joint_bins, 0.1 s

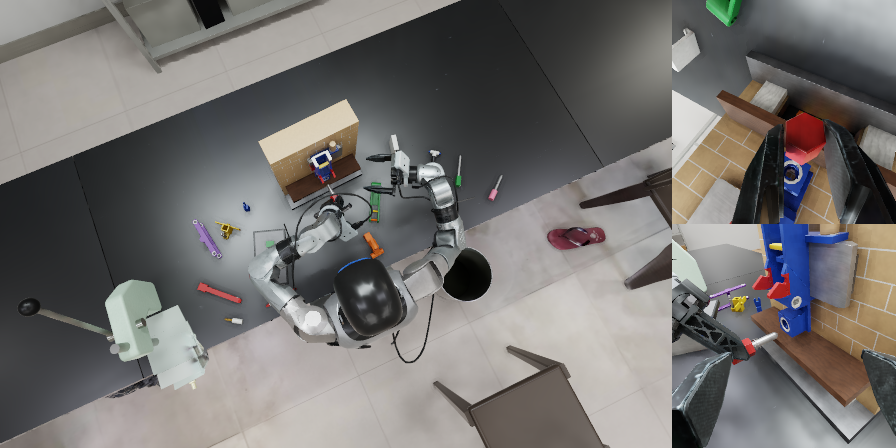R joints -23 -47 -16 -3 41 36 65, 321 -158 167, 49 86 -14, 85 -51 -11, 82. L joints -80 36 -65 -21 37 8 -74, 301 -52 108, 50 -38 -77, -4 88 -47, 21. Camera 17 69 1189, 20 -8 -98, -41 -91 -1

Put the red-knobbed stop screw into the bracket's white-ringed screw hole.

128 128 128 128 128 128 128 254 128 128 128 128 128 129 128 27
